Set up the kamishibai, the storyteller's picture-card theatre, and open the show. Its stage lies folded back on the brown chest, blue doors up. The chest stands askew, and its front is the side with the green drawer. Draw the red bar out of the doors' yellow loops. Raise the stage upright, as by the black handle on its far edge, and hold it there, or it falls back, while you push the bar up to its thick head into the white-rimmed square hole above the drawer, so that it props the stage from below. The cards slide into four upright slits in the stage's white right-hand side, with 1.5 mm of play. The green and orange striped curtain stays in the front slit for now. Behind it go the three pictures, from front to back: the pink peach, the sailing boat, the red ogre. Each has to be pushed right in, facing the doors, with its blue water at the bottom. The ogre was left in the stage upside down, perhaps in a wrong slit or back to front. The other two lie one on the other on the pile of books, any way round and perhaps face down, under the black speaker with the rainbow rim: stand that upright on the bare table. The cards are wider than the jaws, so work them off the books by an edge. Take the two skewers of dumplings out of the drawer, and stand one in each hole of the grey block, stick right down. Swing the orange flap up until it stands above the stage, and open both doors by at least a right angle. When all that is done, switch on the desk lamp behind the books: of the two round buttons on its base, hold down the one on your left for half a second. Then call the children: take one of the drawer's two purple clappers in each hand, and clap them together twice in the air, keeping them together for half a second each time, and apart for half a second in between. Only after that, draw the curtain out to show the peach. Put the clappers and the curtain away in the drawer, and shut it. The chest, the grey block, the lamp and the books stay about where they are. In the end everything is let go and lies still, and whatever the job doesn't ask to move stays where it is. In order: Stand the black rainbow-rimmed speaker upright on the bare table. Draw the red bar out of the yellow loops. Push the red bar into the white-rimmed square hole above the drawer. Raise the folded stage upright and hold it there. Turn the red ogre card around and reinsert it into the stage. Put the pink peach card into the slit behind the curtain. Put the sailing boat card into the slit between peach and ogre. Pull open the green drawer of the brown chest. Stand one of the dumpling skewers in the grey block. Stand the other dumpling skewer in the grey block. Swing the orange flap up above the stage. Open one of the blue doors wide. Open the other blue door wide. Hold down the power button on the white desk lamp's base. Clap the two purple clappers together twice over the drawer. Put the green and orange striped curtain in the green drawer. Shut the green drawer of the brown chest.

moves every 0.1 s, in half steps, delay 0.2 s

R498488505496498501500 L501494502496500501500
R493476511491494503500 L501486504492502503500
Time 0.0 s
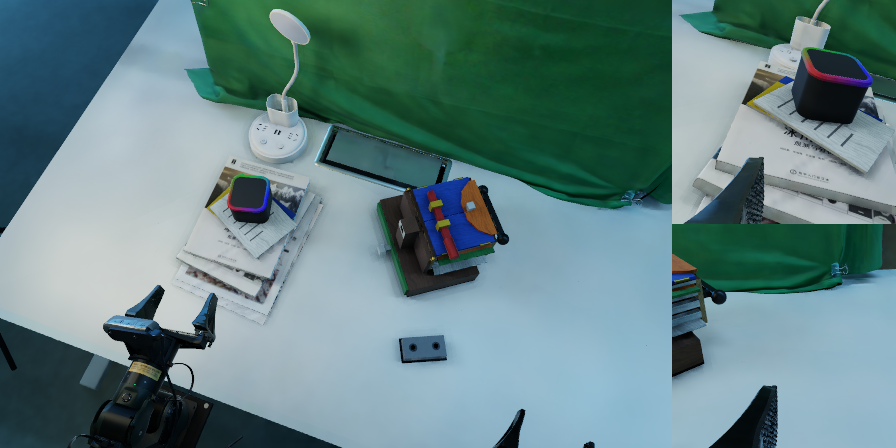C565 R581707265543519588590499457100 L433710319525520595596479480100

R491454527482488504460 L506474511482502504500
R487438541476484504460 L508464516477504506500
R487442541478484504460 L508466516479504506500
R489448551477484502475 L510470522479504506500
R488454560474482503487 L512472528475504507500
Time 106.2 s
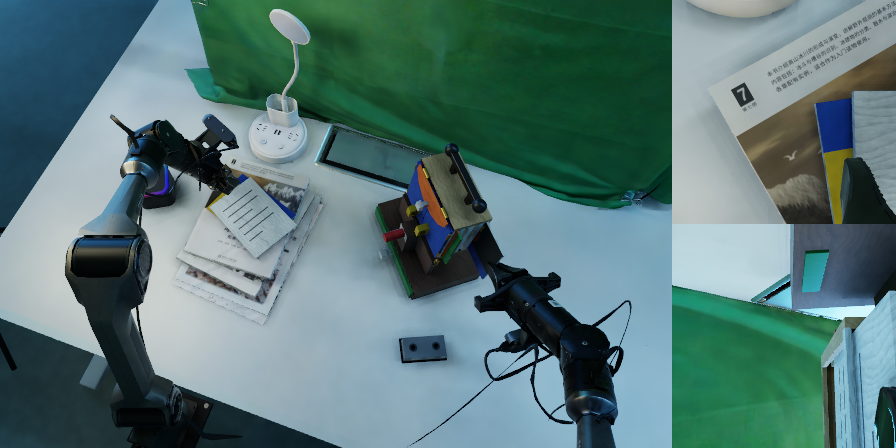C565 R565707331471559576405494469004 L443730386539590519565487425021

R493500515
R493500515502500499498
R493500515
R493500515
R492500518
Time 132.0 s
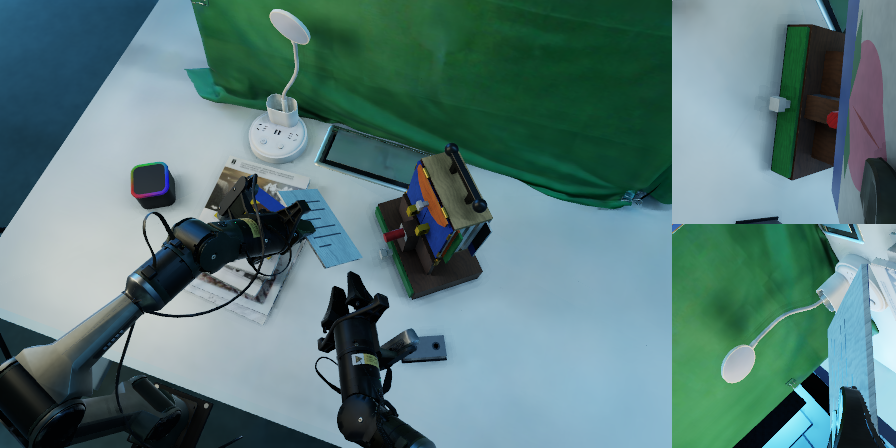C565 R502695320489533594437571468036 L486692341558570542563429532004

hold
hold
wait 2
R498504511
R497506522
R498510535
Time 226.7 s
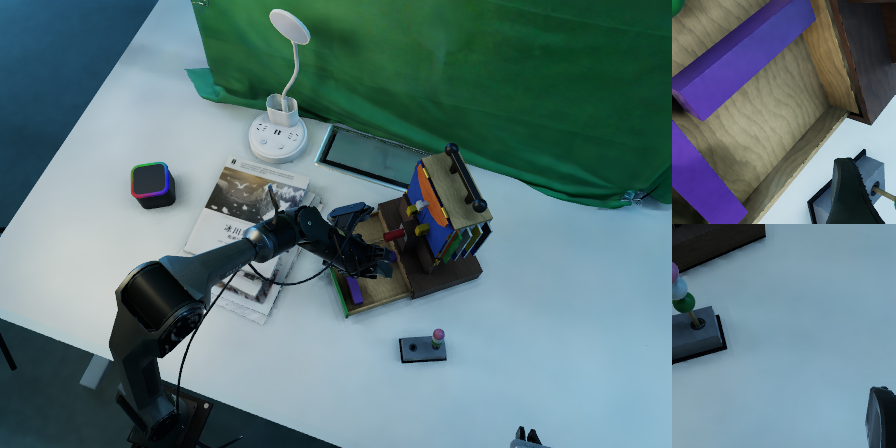C565 R571712263521560577597500474012 L519727334565576492573435480029

L475484530545530501500
L473484531545530501500
L472486529545530501500
L472486529543530501500
L472488529544530503500
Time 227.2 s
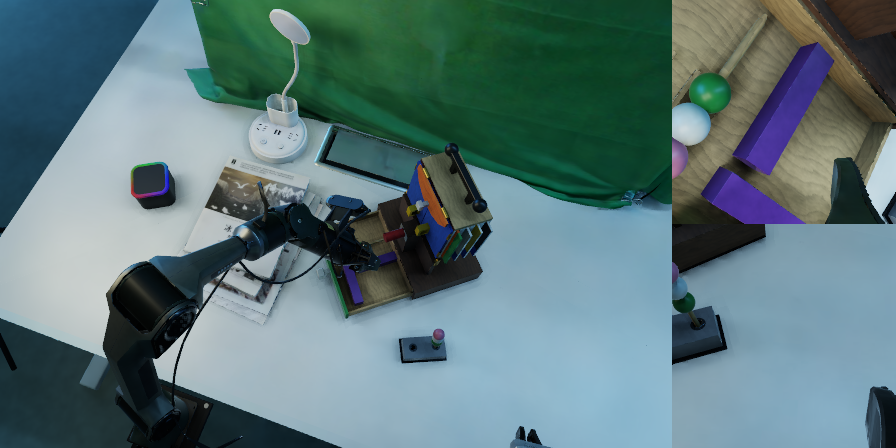C565 R571712263521560577597500474012 L514728340563578501567447448029

L473490531544530503500
L472498529543530506500
L474502528543530506500
L473504527541530507500
L475504526538528505500
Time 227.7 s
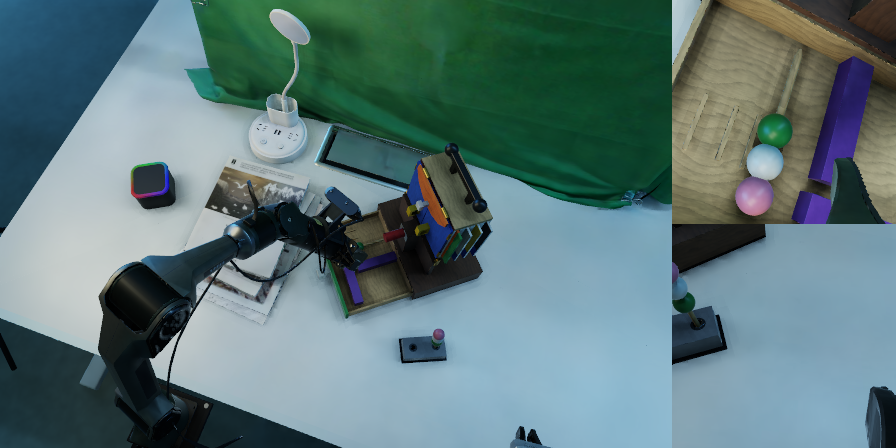C565 R571712263521560577597500474012 L508730346560579509554467423029

L481500519529522504500
L485498516524516502500
L488496513518512502500
L490496512517512500500
L490496512515510501500
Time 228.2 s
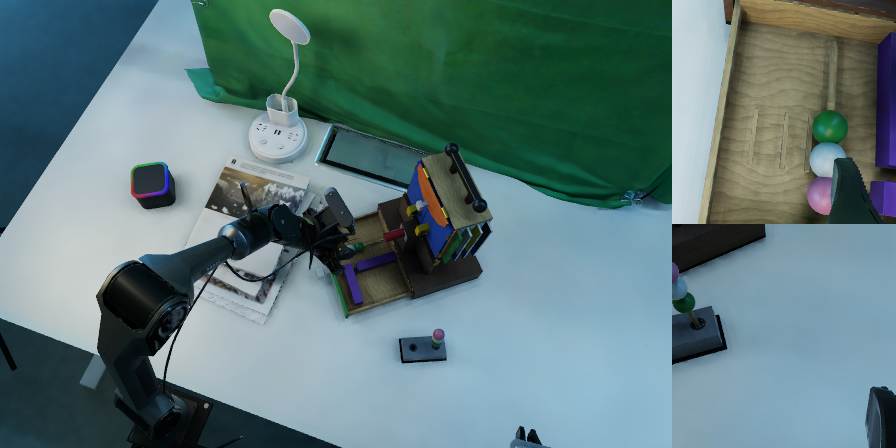C565 R571712263521560577597500474012 L503734349558580515540488409029

L493494509513508500500
L493494509511506500500
L492496507511506500500
L496494506508504499500
L498492505
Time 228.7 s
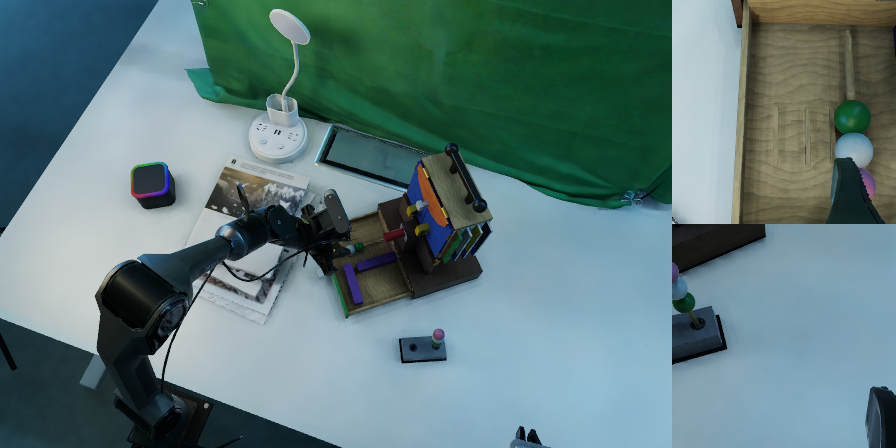C565 R571712263521560577597500474012 L501735351557580518532498405029

L501488502
L501488502
L501488502
L501488502498496494500
L501490502
L502490499
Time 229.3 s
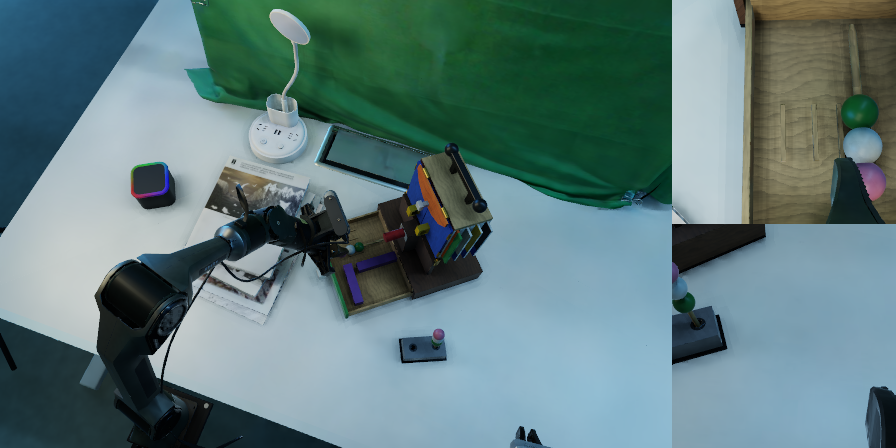C565 R571712263521560577597500474012 L500735351556580519530501405029

L502492499
L501496497
hold
hold
hold
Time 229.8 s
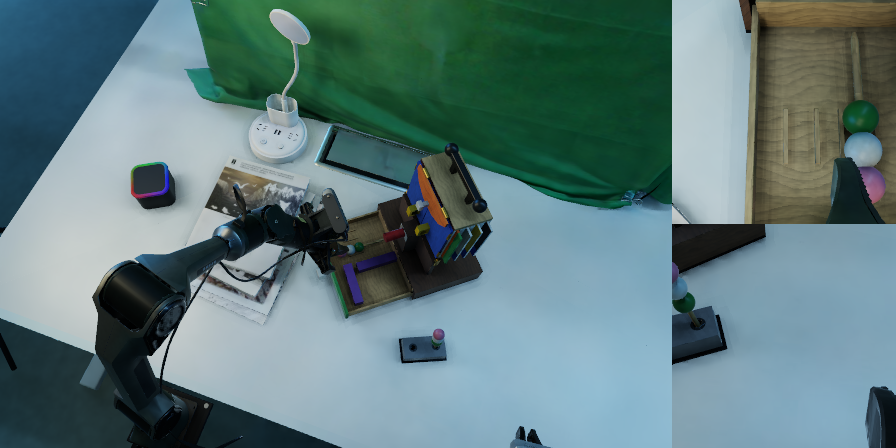C565 R571712263521560577597500474012 L501734352558579520532500405029

L502508499500504500500
L506518500501508502500
L509534501501512502500
L511546502501514502500
L510538503500510500500
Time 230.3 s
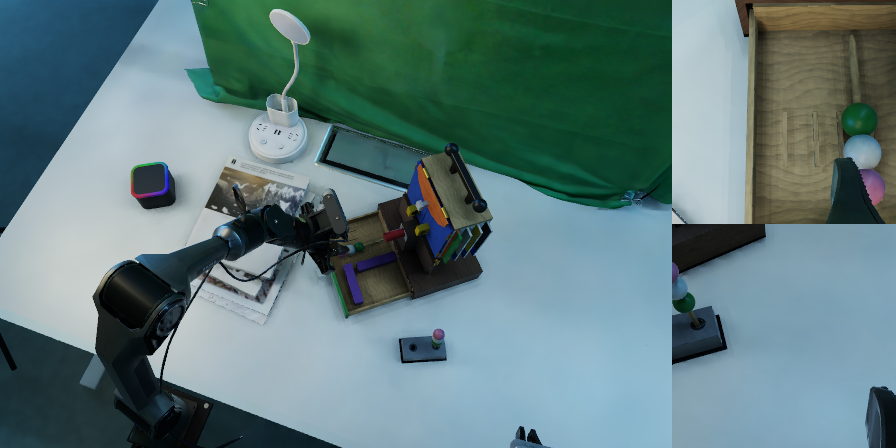C565 R571712263521560577597500474012 L501735352558579519530501404029

L510528505500508500500
L508522505
L507524508
L507526508
L507520508
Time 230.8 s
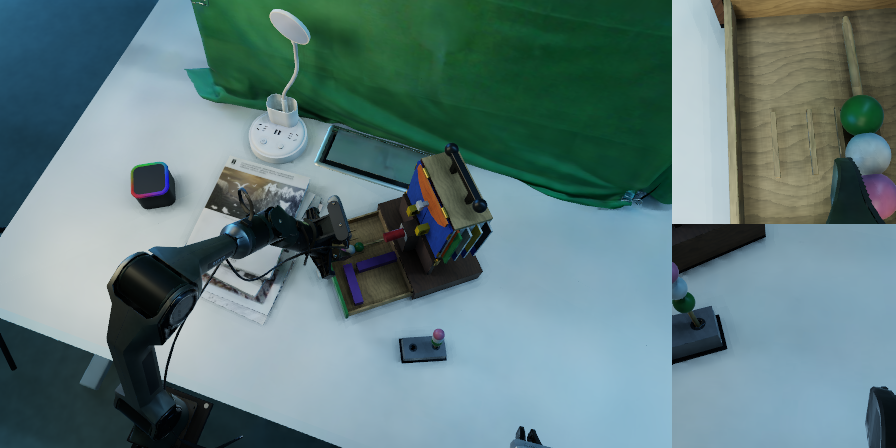C565 R571712263521560577597500474012 L502741351559579515523501403029

L505516509
L505516507
L505514507
L503512508
L502510506
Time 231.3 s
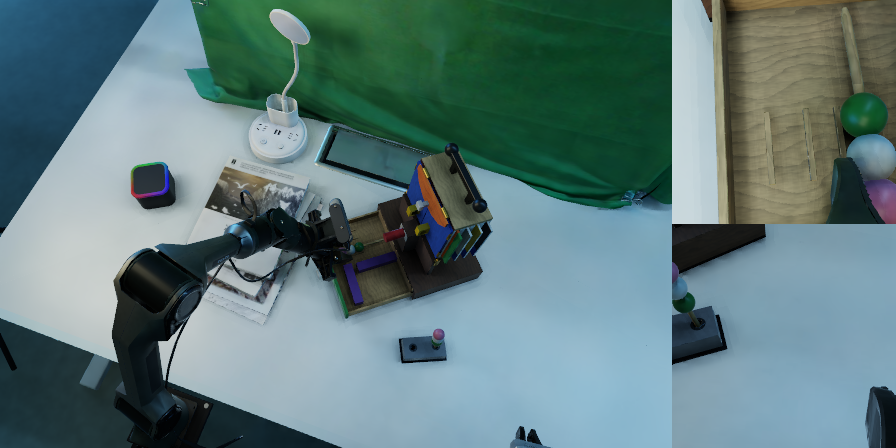C565 R571712263521560577597500474012 L503744351559579514523500403029

L502508506
L502508506
L501508504
L501506504500500500484
L501504504500502500484
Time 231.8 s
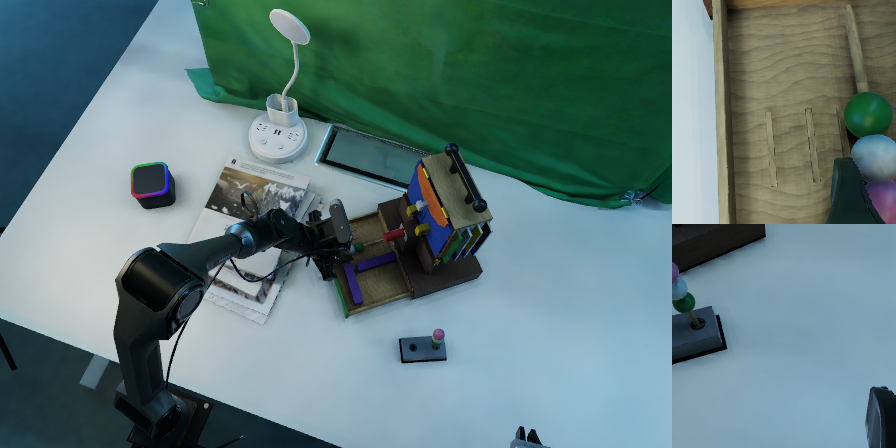C565 R571712263521560577597500474012 L503745351559579514523500403029

L501502502502502499492
L500502500501500502494
L498504501501500502494
L499502498498500501494
L499498498500502500504
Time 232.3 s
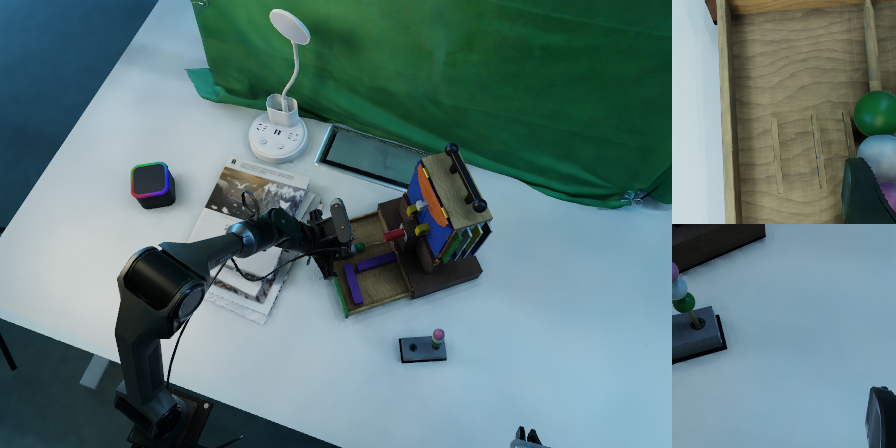C565 R571712263521560577597500474012 L504745352560579514522501403020

L499494498
L498490501
L498486501
L498486501
L500486500
L500486500
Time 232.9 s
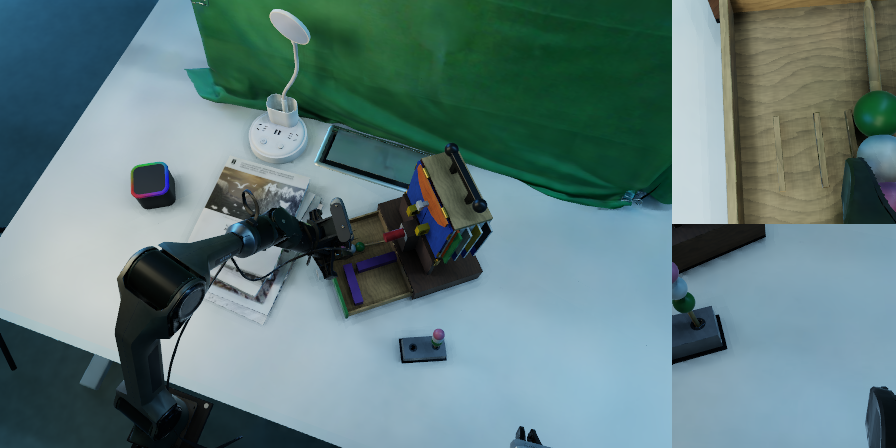C565 R571712263521560577597500474012 L503745352559579515523501403020

L499486498
L499486498
L499486498
L501488497
L501492497
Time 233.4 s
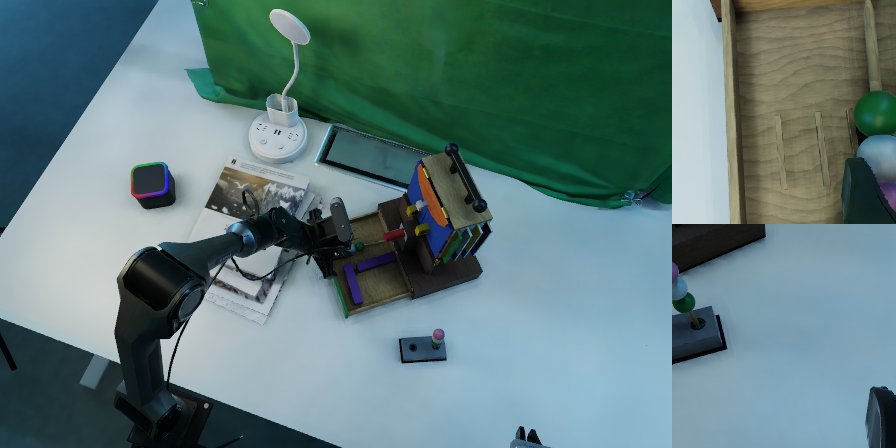C565 R571712263521560577597500474012 L503744352559579515522501403020

L501496497
hold
hold
hold
hold
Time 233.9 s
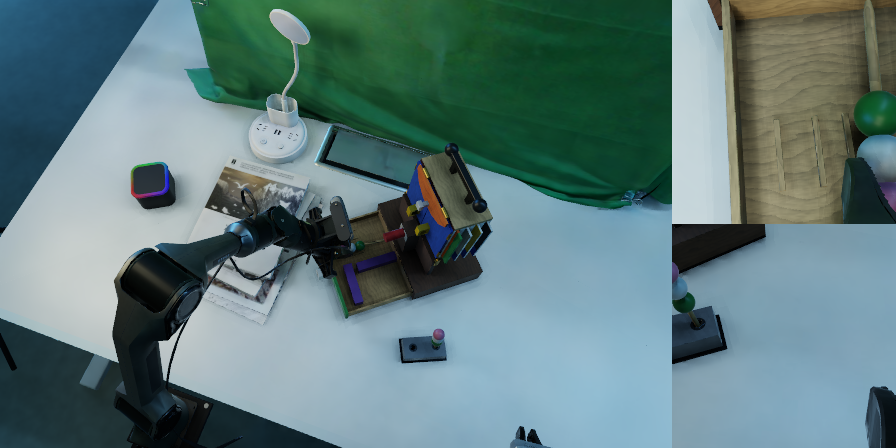C565 R571712263521560577597500474012 L503743352559579515522501402020

L497490499
L496480499
L492464496496496499500
L491452493493492498500
L499454485485484495500
L508464480478478493500
L515476476469472492500
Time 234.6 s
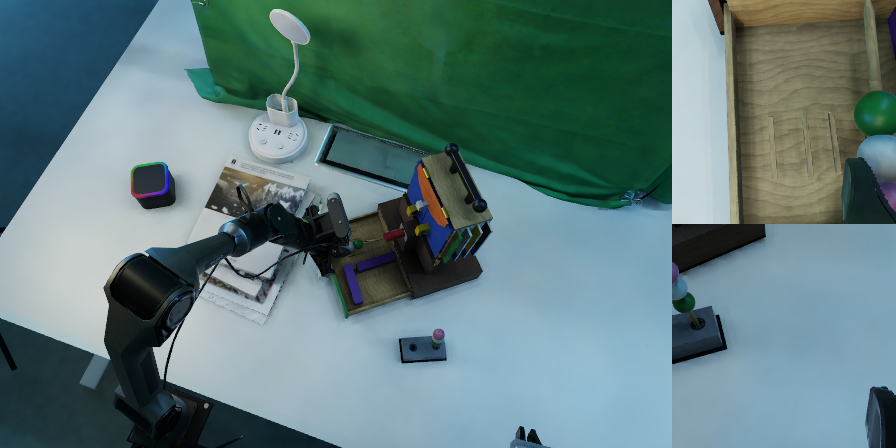C565 R571712263521560577597500474012 L502737351559579514525498403020

L521482469464470489500
L524482466462470490500
L526482465462470490500
L527482463461468491500
L528480465461468491500
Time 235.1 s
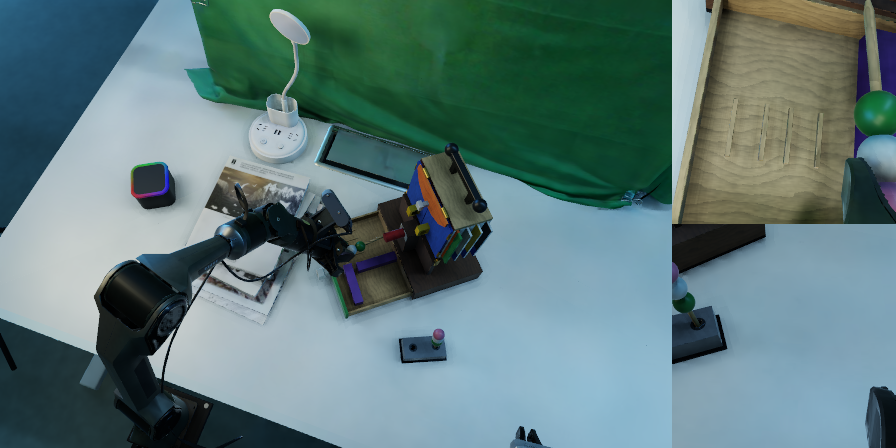C565 R571712263521560577597500474012 L504733346561579509543477413020

L526480465460468489500
L525480463460468489500
L525480463461468491500
L524482460459468493500
L520486456457468494500
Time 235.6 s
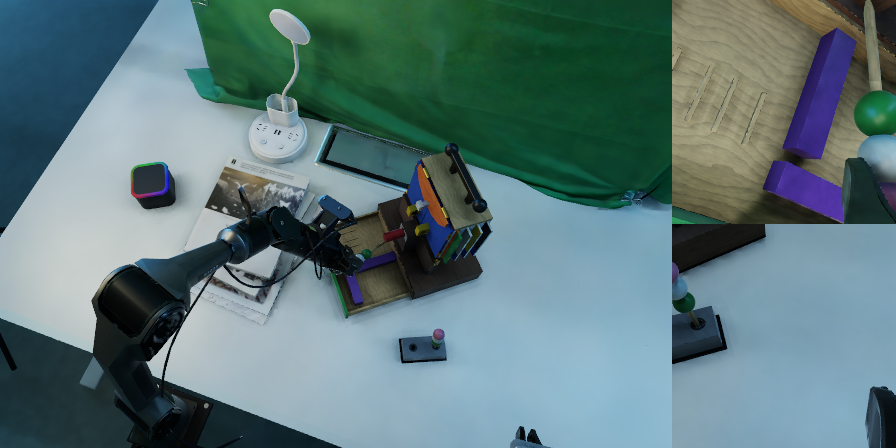C565 R571712263521560577597500474012 L508729340564577502558453434020

L520486456456470495500
L520486456456470497500
L520484456456470497500
L519482457456470497500
L519482457456470497500
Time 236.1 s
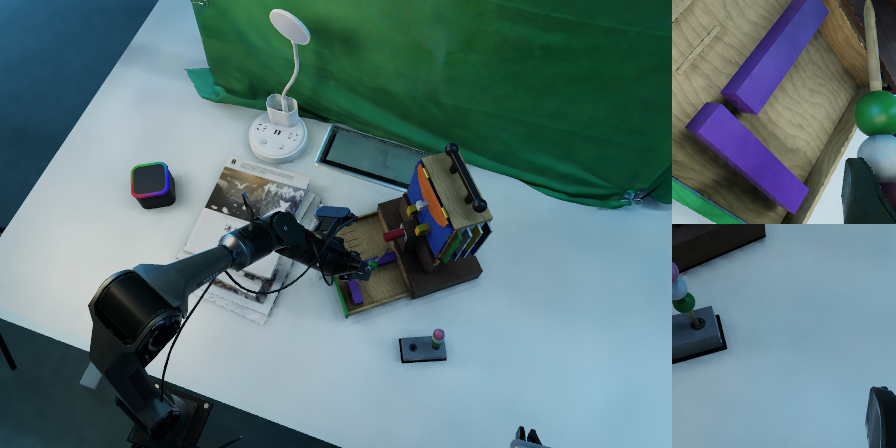C565 R571712263521560577597500474012 L511726333566575495569437463020

L518484455455472499500
L515484454455472499500
L515484454456472501500
L515484454456472501500
L515484454454474502500
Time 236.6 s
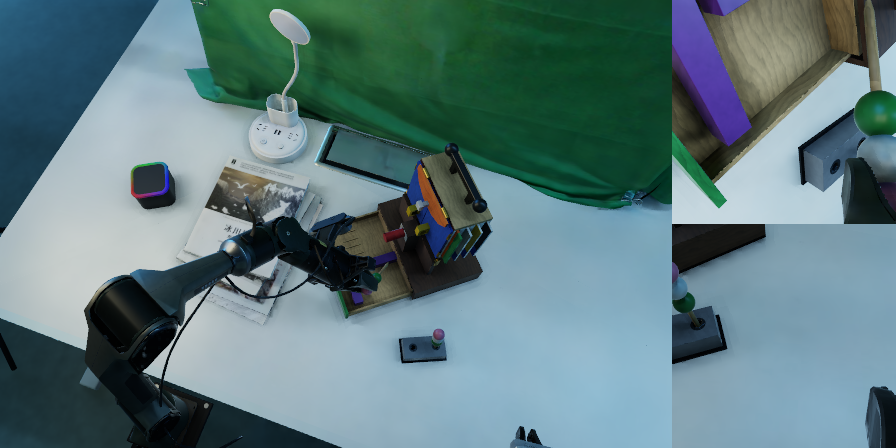C565 R571712263521560577597500474012 L513723325568572488573432498020

L515484454454474502500
L513482455455474504500
L513482455455474504500
L514484457453474506500
L517486458453474506500
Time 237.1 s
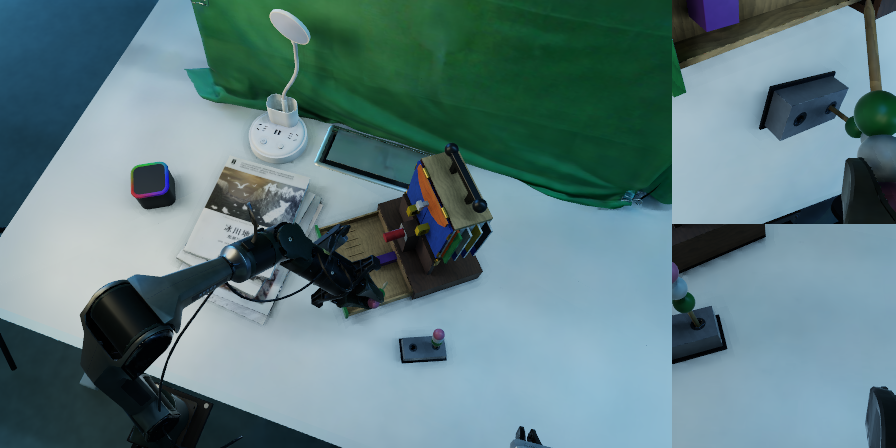C565 R571712263521560577597500474012 L515719318569569480572438532020

L524492466453474506500
L530494472453476506500
L536498476454476508500
L541504479454476508500
L541506479453476511500
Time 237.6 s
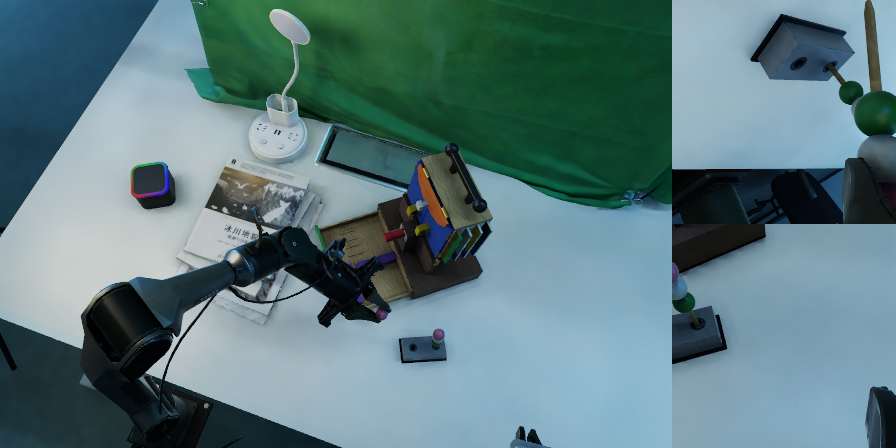C565 R571712263521560577597500474012 L518717311570566472566456561020

L542506481453478511500
L539506479453478511500
L539508479453478511500
L537508478461482510500
L536508481469488507500
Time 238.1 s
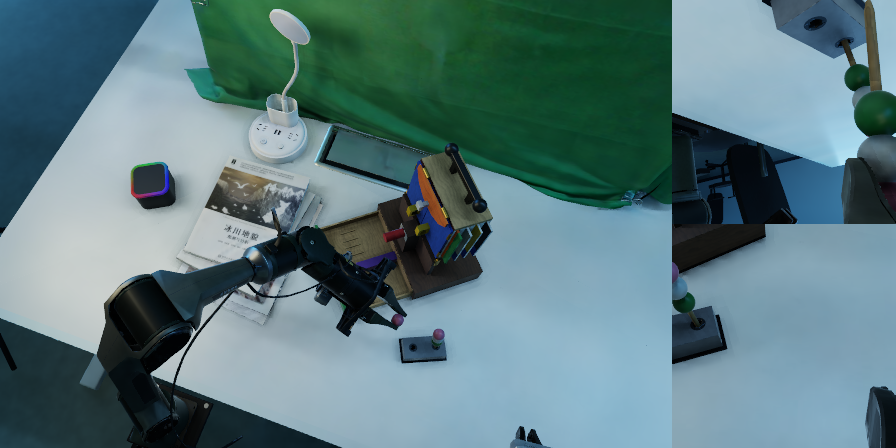C565 R571712263521560577597500474012 L525718308570562465556482581020

L532510482482494504500
L528510484490496502500
L526512484494498500500
L526512489
L521510494
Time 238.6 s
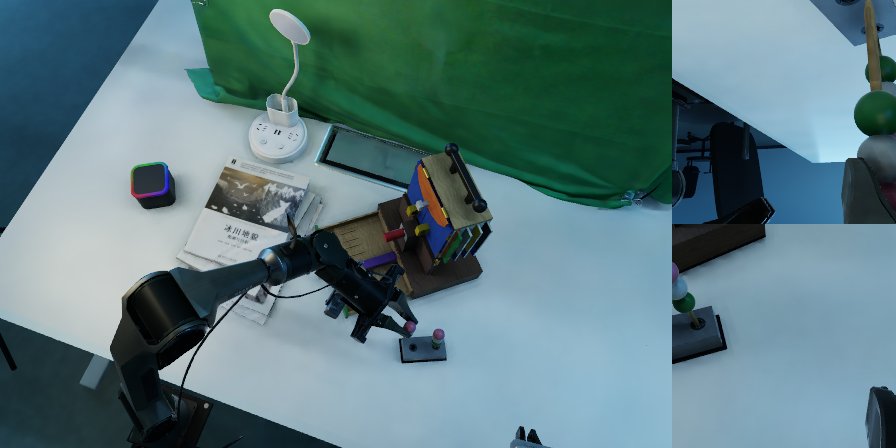C565 R571712263521560577597500474012 L530719305570559460551497586020

L521510494
L523510494
L519510495
L516508496
L513506500
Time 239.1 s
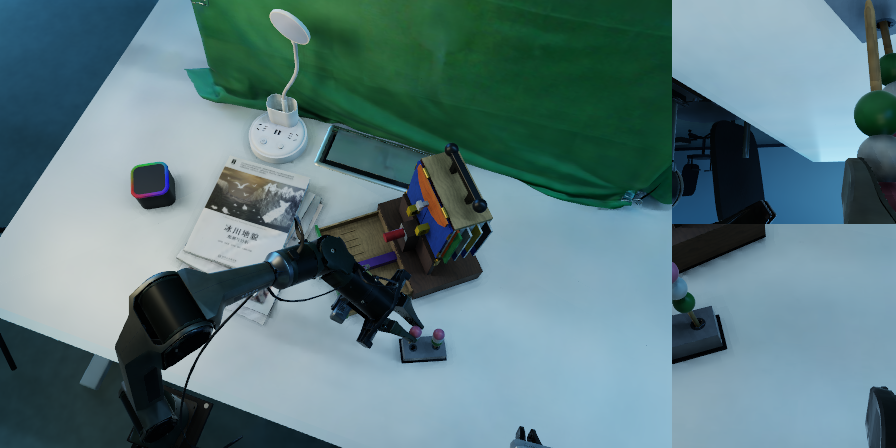C565 R571712263521560577597500474012 L532720303570559460551498586020

L511506500
L511506500
L511506500
L509506501
L506502500
hold
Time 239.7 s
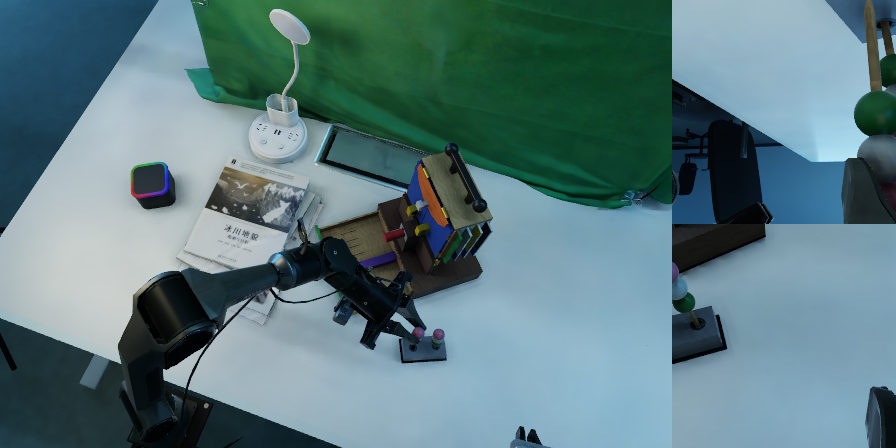C565 R571712263521560577597500474012 L533721303571559460550498586020

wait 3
L499502498
L499504498
L497506499
L497508497
L496510495
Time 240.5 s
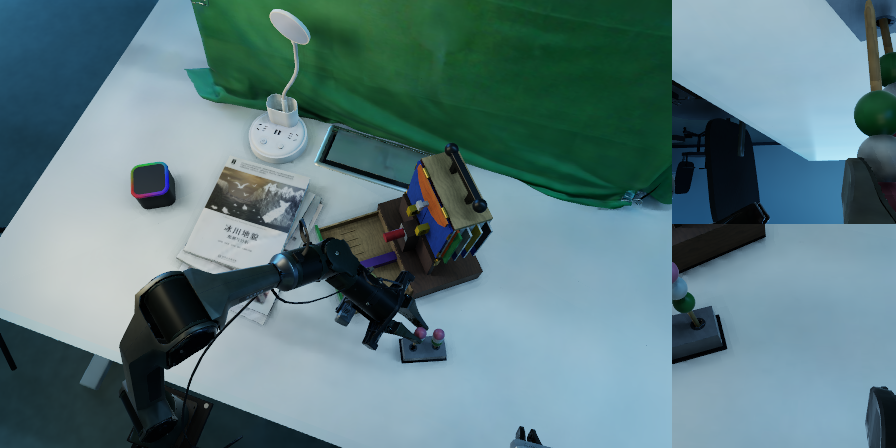C565 R571712263521560577597500474012 L534721303571558460550498587020

L494512494
L494514494
L494512496
L494510496
L494510496
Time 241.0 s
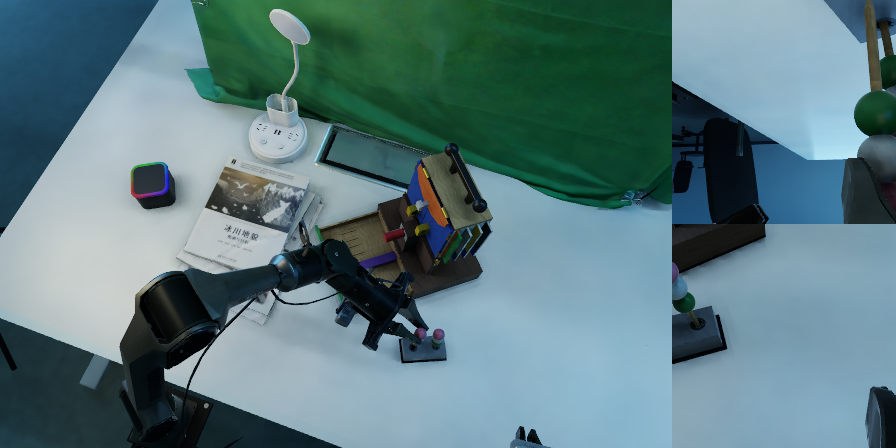C565 R571712263521560577597500474012 L534722303571558461549498587020

L494510496
L494510496
L497510497
L497508499
L498506501
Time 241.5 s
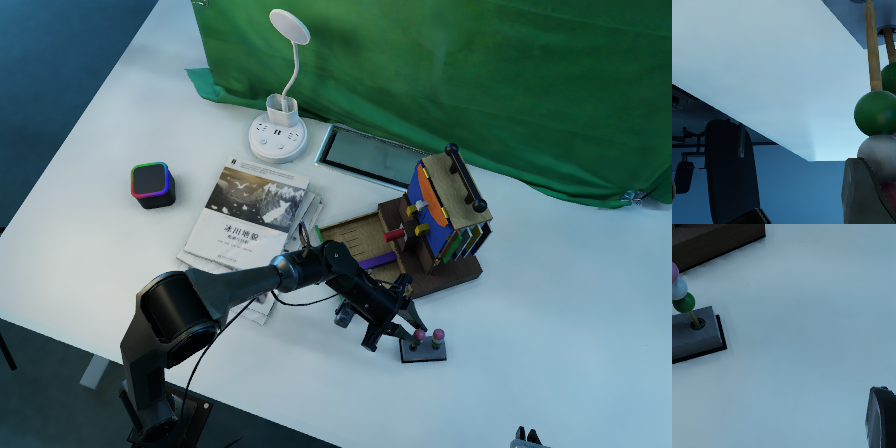C565 R571712263521560577597500474012 L534723303571558460550498587020

L500504500
L500504500
L500504500
L498504501
L497504499
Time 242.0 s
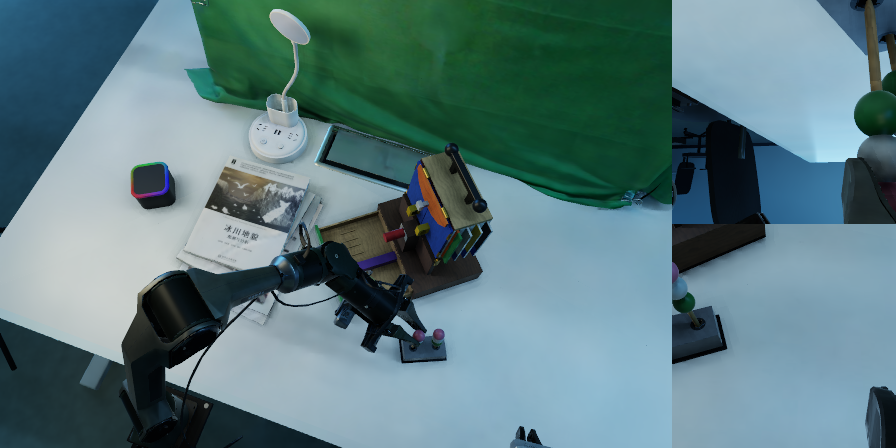C565 R571712263521560577597500474012 L534724303571558460550498587020

L497506499
L498506501
L500506500
L500506500
L500506500
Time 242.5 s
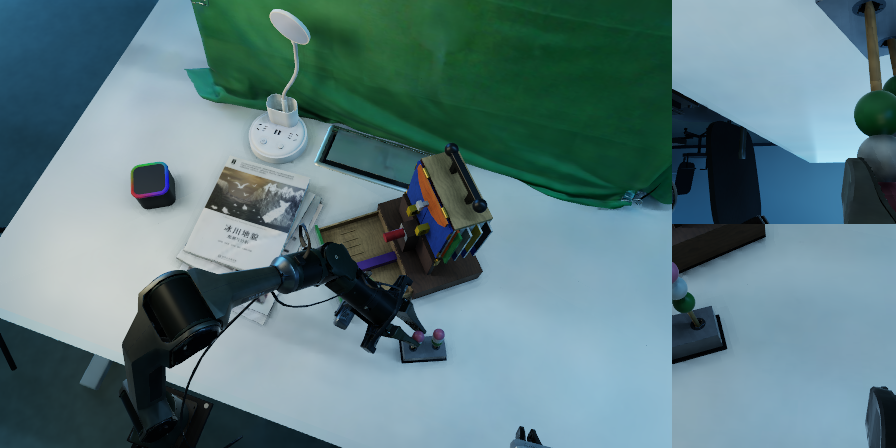C565 R571712263521560577597500474012 L534724303571558460550498587020

L500506500
L500508500
L500510500
L498514501499500503500
L500516500
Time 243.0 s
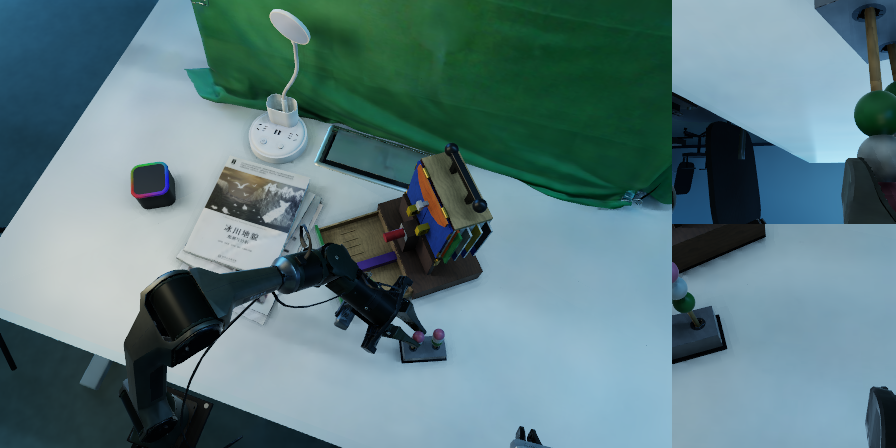C565 R571712263521560577597500474012 L534725303571558460550498587020

L500516500
L500516500
L498514501
L498512501
L498510501
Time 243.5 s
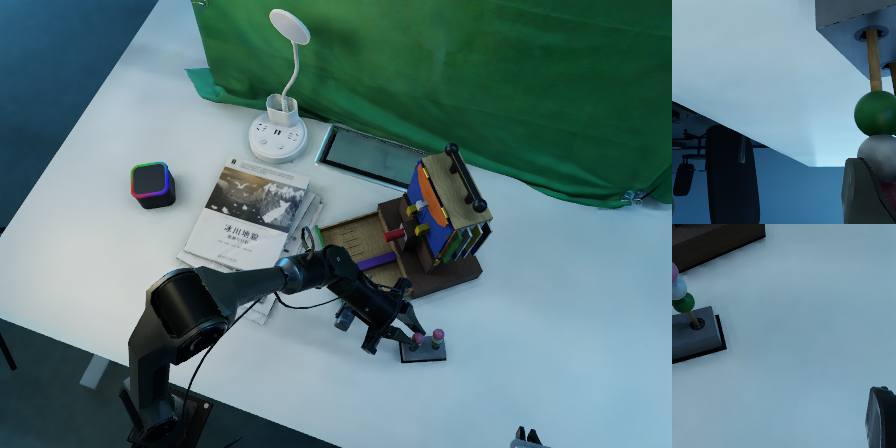C565 R571712263521560577597500474012 L534728303570559460550499587020

L498510501
L499510503
L498514501
L498512501
L496512501
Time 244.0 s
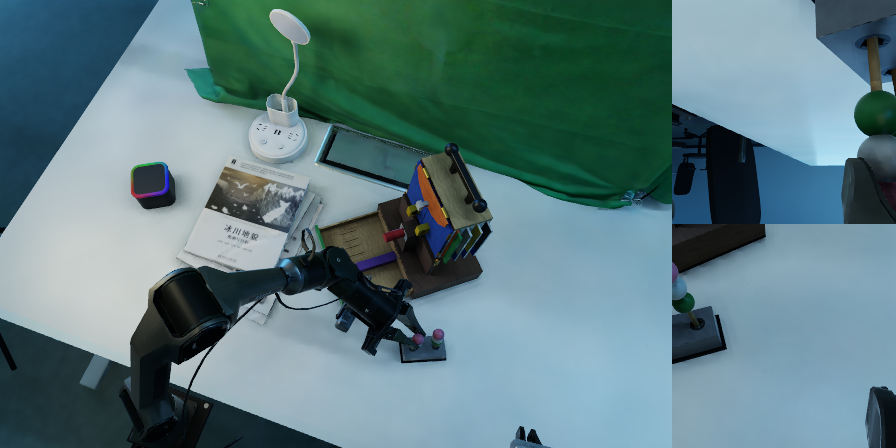C565 R571712263521560577597500474012 L534729302571558460550499587020

L496512501
L496512501
L496512501
L496512501
L500500500500500500500
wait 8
L500500500500500500514
L498500501500500500509
L489490506
